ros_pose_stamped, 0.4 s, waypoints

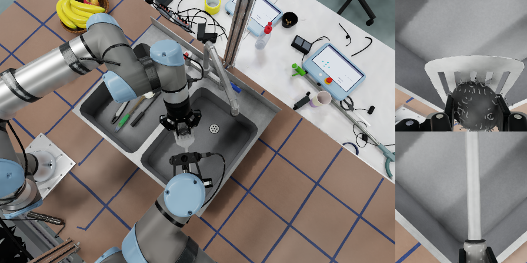R 430 -250 291, -2 -2 -100, 76 -65 0, 20. L 554 -110 288, -31 -34 -89, 75 -67 0, 39. Camera 492 -229 976, 13 12 -98, 64 -77 -1
right_pose: {position: {x: 0.4304, y: -0.2500, z: 0.2907}, orientation: {x: 0.909, y: 0.417, z: -0.011, w: 0.005}}
right_gripper: {position: 0.0196}
left_pose: {position: {x: 0.5536, y: -0.1096, z: 0.2876}, orientation: {x: 0.887, y: 0.398, z: -0.216, w: 0.096}}
left_gripper: {position: 0.0393}

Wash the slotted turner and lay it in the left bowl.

right_pose: {position: {x: 0.4304, y: -0.2500, z: 0.2907}, orientation: {x: 0.909, y: 0.416, z: -0.011, w: 0.005}}
right_gripper: {position: 0.0000}
left_pose: {position: {x: 0.5312, y: -0.1341, z: 0.2797}, orientation: {x: 0.886, y: 0.398, z: -0.220, w: 0.097}}
left_gripper: {position: 0.0000}
